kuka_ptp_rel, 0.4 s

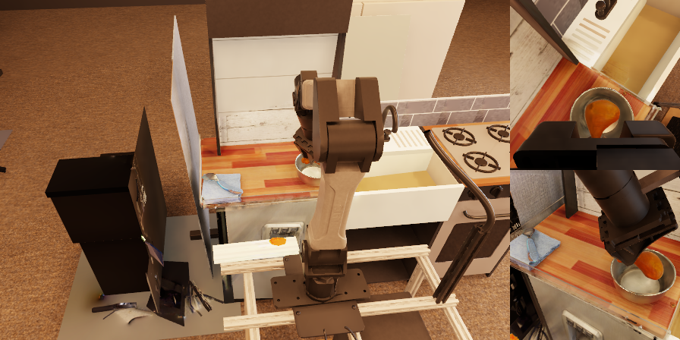R joints -4 89 61 -38 18 49, 331 -45 76, 36 -34 -87, -82 -56 -12, 15. Camera -415 188 711, 75 -9 -66, -12 -99 0

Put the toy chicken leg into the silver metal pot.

PTP_REL {A1 0.01, A2 1.08, A3 -1.74, A4 2.70, A5 0.14, A6 0.05}
GRIP(0.0)
